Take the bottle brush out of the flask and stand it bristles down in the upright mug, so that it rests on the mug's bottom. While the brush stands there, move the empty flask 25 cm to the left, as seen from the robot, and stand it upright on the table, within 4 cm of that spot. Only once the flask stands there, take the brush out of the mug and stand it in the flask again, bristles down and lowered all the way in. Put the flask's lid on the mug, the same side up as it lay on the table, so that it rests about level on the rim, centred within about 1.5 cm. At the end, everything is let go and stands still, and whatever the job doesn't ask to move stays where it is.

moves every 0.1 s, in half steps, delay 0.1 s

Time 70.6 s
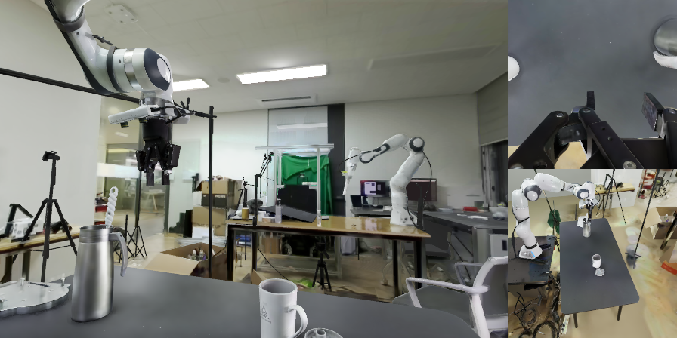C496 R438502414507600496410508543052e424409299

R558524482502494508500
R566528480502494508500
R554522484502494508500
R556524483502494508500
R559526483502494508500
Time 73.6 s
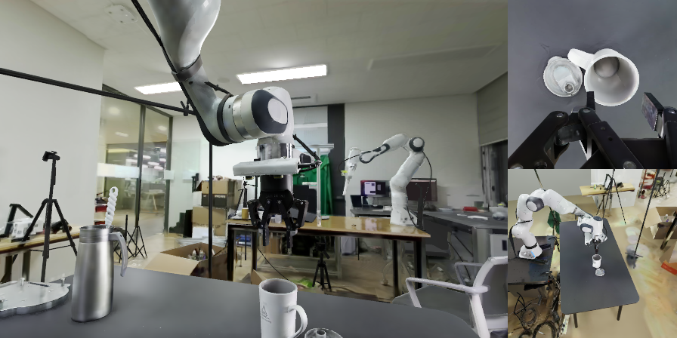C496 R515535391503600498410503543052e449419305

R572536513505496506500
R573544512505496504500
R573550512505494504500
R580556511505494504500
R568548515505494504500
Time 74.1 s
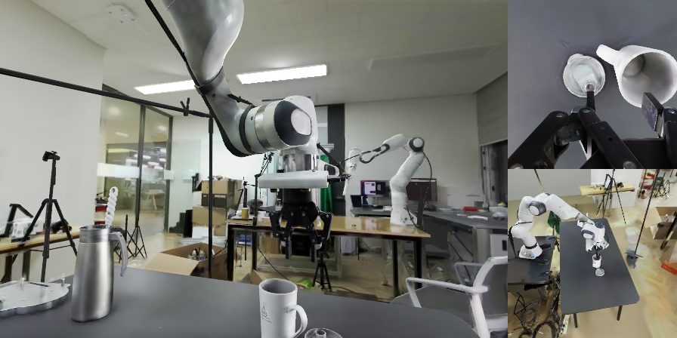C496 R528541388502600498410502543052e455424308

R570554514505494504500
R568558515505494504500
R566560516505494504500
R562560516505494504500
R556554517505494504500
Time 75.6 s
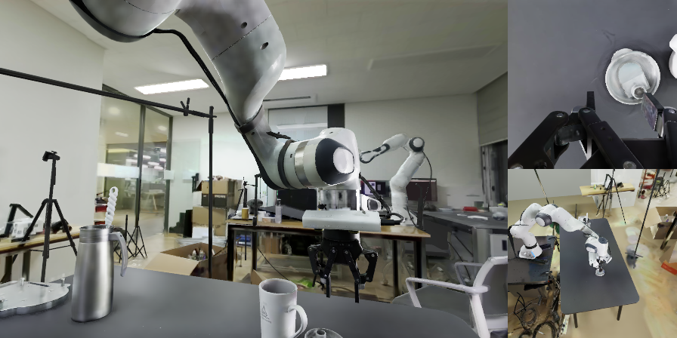C496 R548559384501600498410502543052e468440312

R510512520505496504500
R507510519505494504500
R507510519505494504500
R506510517505494504500
R506510517505496504500
R506510517505496504500
R506510517505496504500
R506510517505496504500
R506510517505496504500
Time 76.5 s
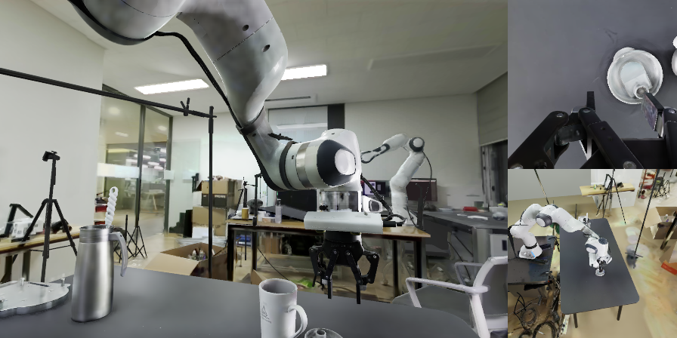C496 R549559385501600499410502543052e469441313

R507510514502496504500
R505510509
R500506504
R496502502
R496498502
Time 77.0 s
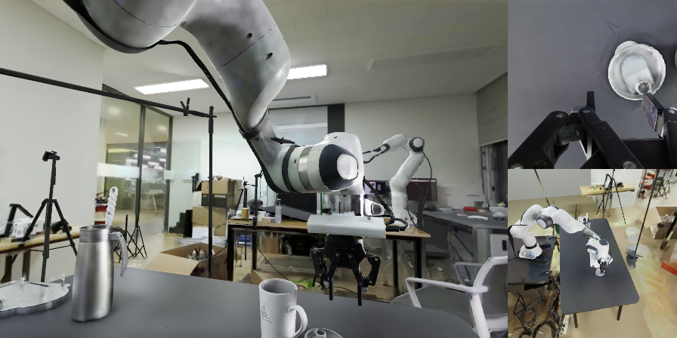C496 R550561386501600500409501542052e470443313

R496496500
R496496500
R495498498
R493498499
R492498497
R492498497
R492498497
R492528497500498504469
R491556496500498504469
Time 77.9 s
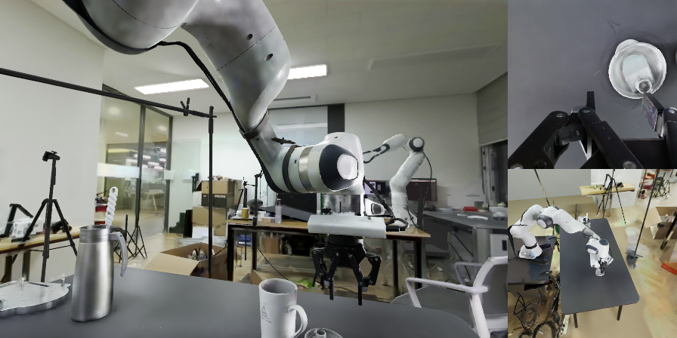C496 R550561387501600501409501542050e470444314

R493580495499498503473
R497588499500500500483
R502580504502500499493
R504556507
R505540509
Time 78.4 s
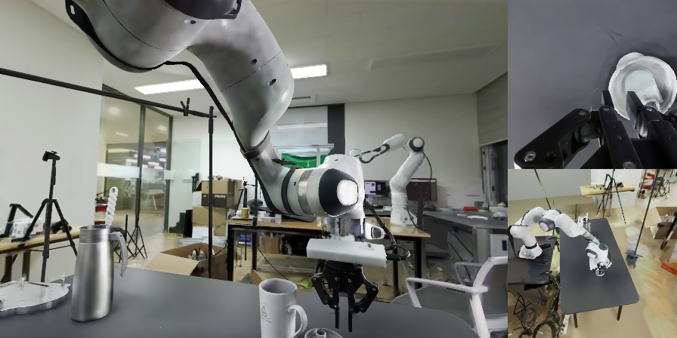C496 R548574385499600499409500541021e472450315

R505530511
R505526511
R505524509
R504520507
R504518507
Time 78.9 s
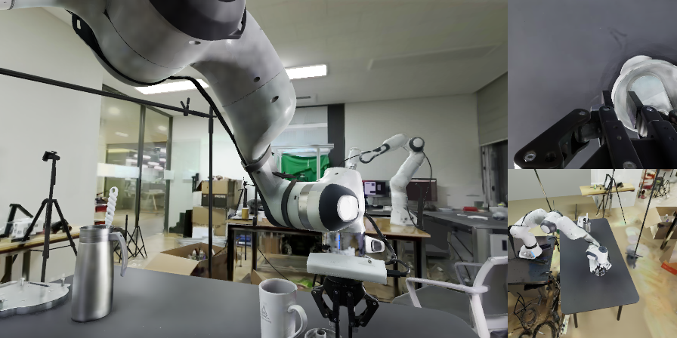C496 R549580385499600499409500541021e473454316

R504518507
R504518507
R504520507
R504516507
R504510507
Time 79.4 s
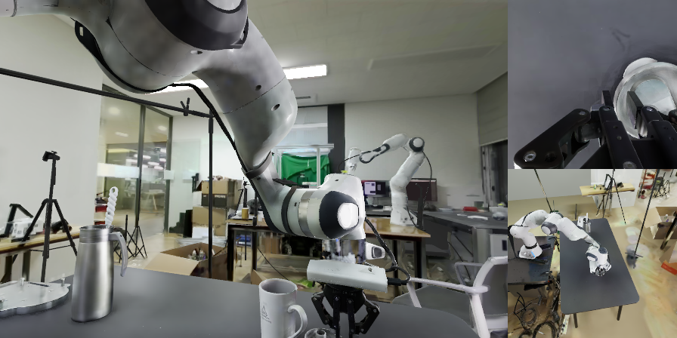C496 R549583385499600499409500541021e474456317

R504504507
R504500507
R501500506
hold
hold
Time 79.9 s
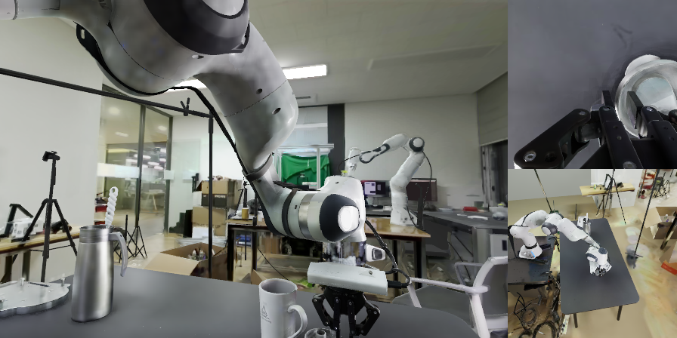C496 R549584386500600500409500541021e474457317

hold
hold
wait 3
R501498497500500500479
R501498497500500500479
R499498498500500500482
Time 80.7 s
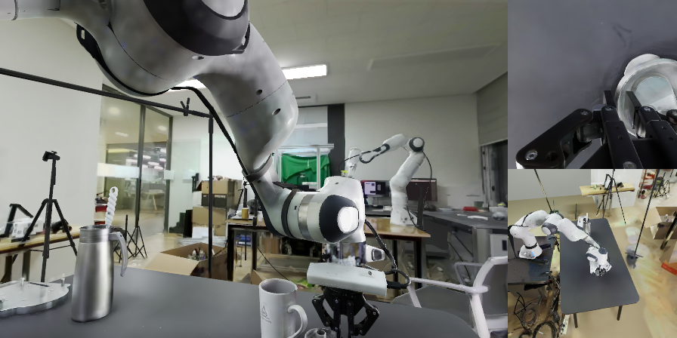C496 R549584386500600501409499541013e474457317

R499500498500500500493
R499500498498500501494
R499500498498500501494
R499500498498500501494
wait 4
R502470499
R504440498
R505400497
R505364493
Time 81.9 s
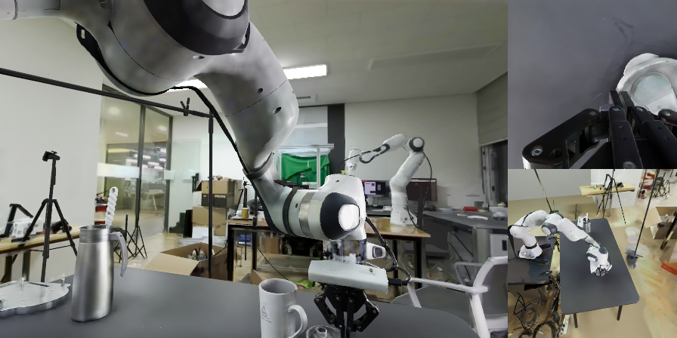C496 R550582387500600501409500541006e474456317

R504340489
R502332486
R485338483
R468350481
R435396482
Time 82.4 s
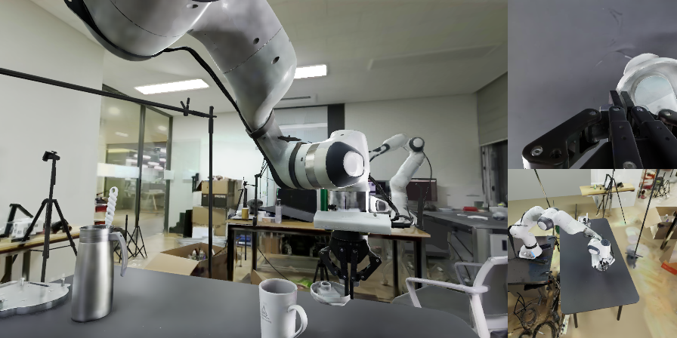C496 R553556389500600502409499542006e471445313

R404438484
R386472484494500501494
R377490484494502501494
R386494484
R399492482497504495494
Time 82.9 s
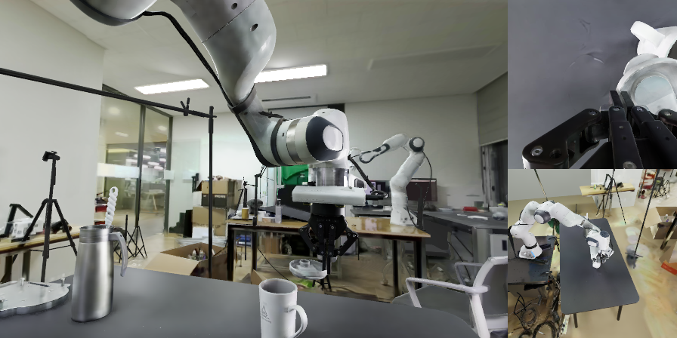C496 R540547391497600501408497540006e464435311

R420488480499504494494
R437496478499504494494
R450502476499504494495
R461506477499504494494
R467508479499504494495
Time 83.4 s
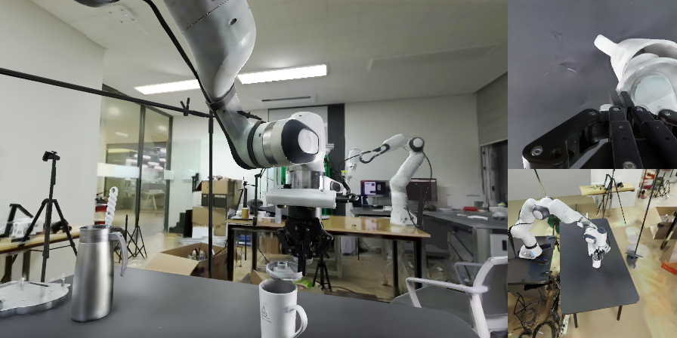C496 R528549392497600501408497540006e459430311

R473502482499502494494
R480500483499502494495
R485500483499502494495
R487502484499504494495
R490506485499504494495
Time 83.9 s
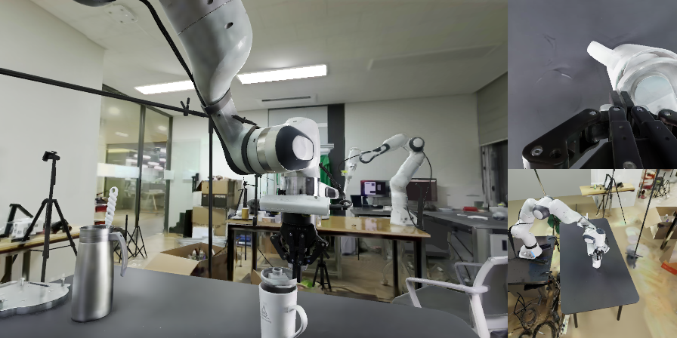C496 R525552391497600501408497540006e459430311

R491506487499504494495
R492502488499504494495
R493500490499504494495
R493498490499502494495
R494496492499502494495
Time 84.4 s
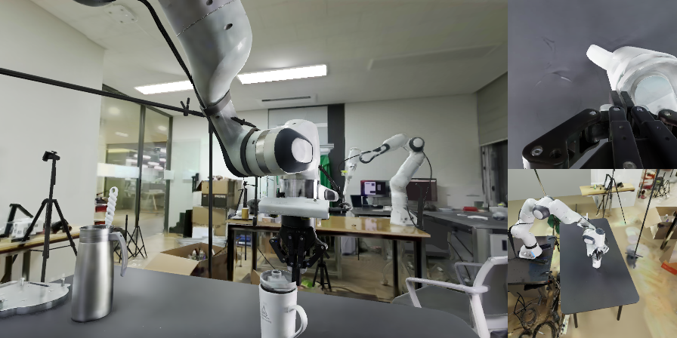C496 R525553390497600500408497540006e459430311

R494496492499502494495
R494496492499502494495
R494496492499502494495
R494496492499504494495
R493496490
R493496490
R493496490
R493496490
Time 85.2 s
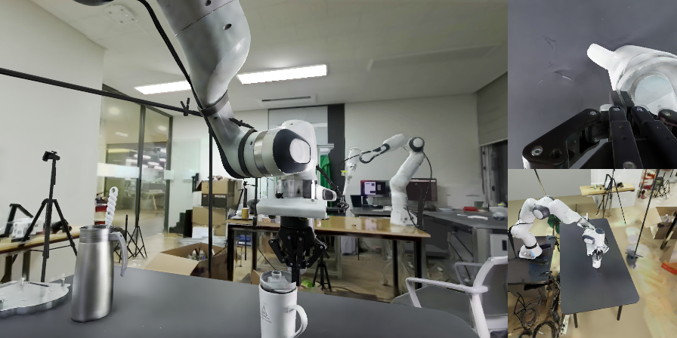C496 R525554391499600500409499541006e458429311

R495496489
R495496489499500498514
R495496489500500500513
R495496489500500500512
R495494491
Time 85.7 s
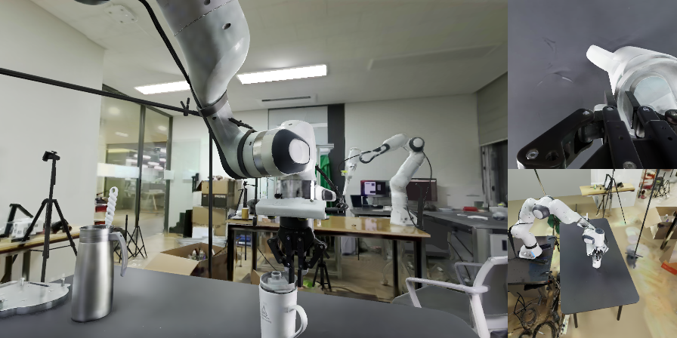C496 R524554390499600500409499541018e458429311

R496492493
R496492493
R496492493
R496492493
R496492493
R497492495
R498494496
R501474497
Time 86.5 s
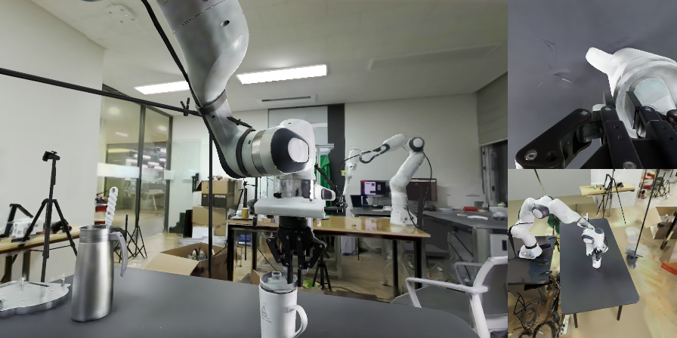C496 R524553390499600500409499541019e458428310

R502454499
R501436497
R497424495
R495442489
R494464488495500503500
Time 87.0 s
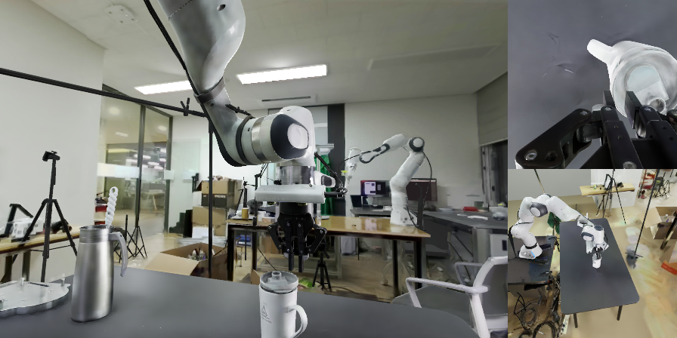C496 R525545391501600503409500541019e456425308

R494486488495500503500
R496500488493500504500
R497506490493500504500
R498504492495500503500
R499502494
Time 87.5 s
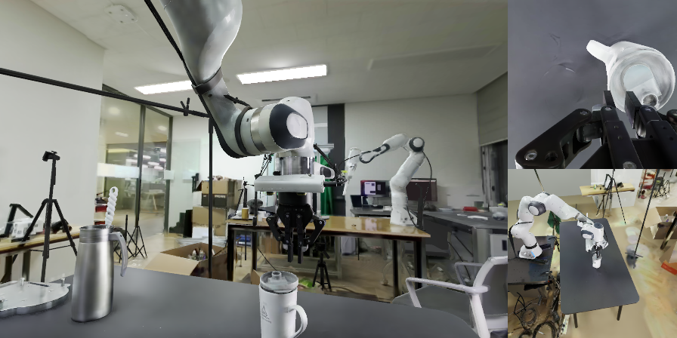C496 R524541390501600502409500541019e455423307

R499502494
R499502494
R500502496
R500500496
R500500496
R500500496
R500500496
R500500496
R500500496
R500500496
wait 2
R504498503
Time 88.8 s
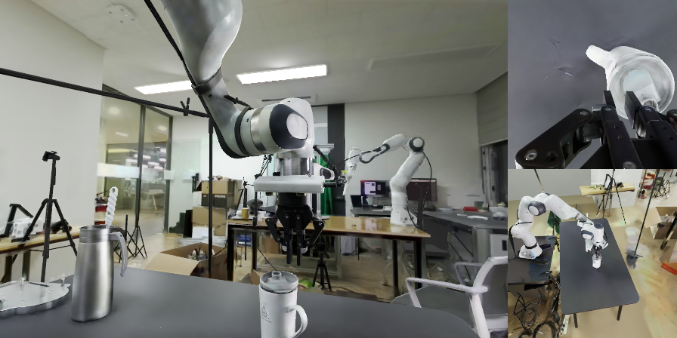C496 R523542389500600501409500540019e455423307

R505498504
R505500504
R503502505
R503502505
R502502504
R495478491500500500540
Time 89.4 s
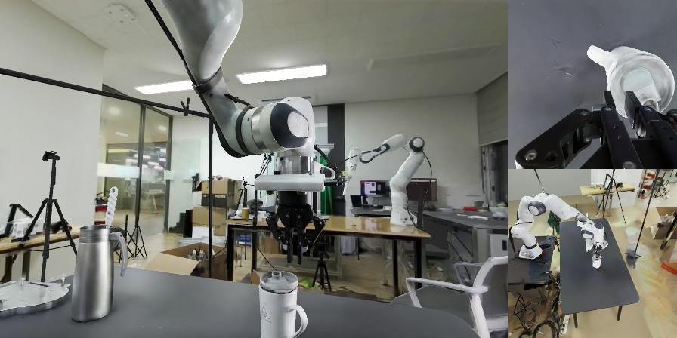C496 R524541389500600500409500541019e455423306

R491454478500500500540
R482418460500500500540
R474392444500500500540
R467388436500500500540
R464396433502500499538
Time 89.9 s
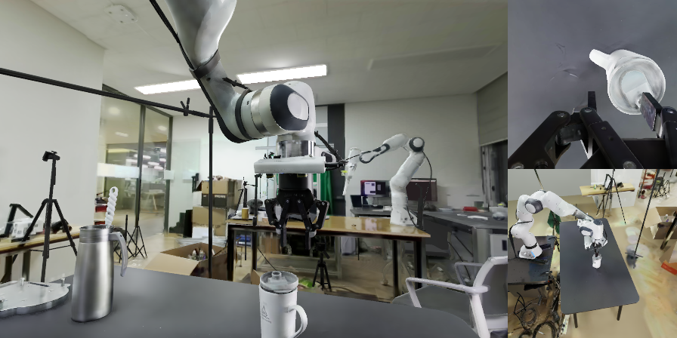C496 R523529384500600499409500541059e451417301

R469434448503500501529
R476470465503498501520
R483498480501498502510
R489512488
R494514492
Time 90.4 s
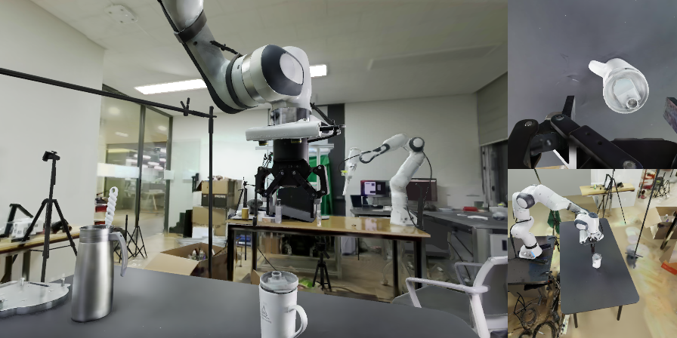C496 R520519379500600500409500542089e446411294

R495510496
R497506499
R497506499
R500504500
R500504500
R500504500
R500504500
R500504500
R500504500
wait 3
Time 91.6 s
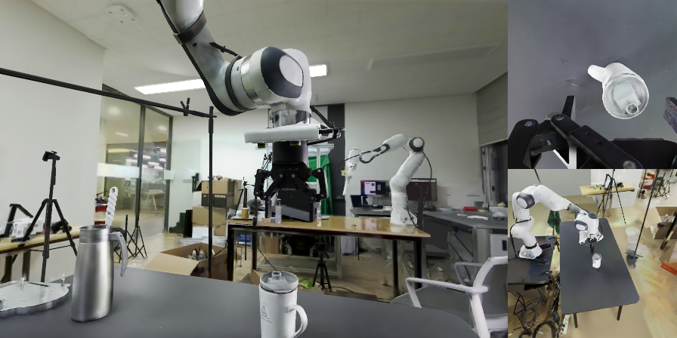C496 R519520378499600499409500542089e446411294

R500500504
R500500504
hold
hold
hold
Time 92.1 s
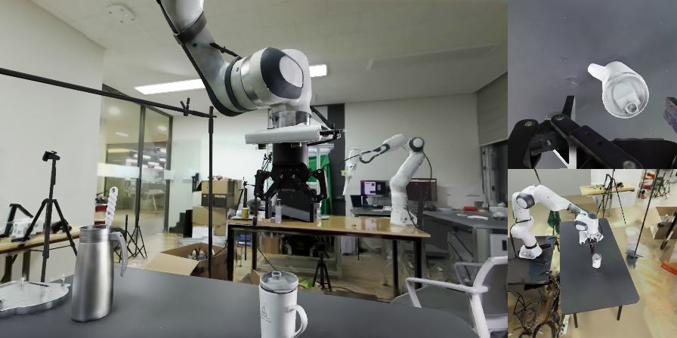C496 R519521378500600500409500541089e446411294

hold
hold
hold
hold
hold
